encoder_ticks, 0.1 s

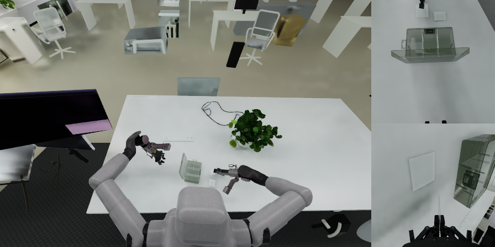R joints 82 64 -126 -92 -40 -20 -10, 418 -204 45, 36 65 -67, 15 67 73, 1. L joints -94 45 112 -69 -41 1 -70, 473 188 154, -10 -47 -87, -98 21 0, 21. Camera -60 59 1201, 64 -4 -77, -3 -100 2
2980,2772,614,998,1591,1822,1938,1,981,2565,3326,1261,1584,2061,1256,21

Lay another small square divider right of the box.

2961,2760,611,1021,1588,1824,1913,0,981,2565,3326,1261,1584,2061,1256,20
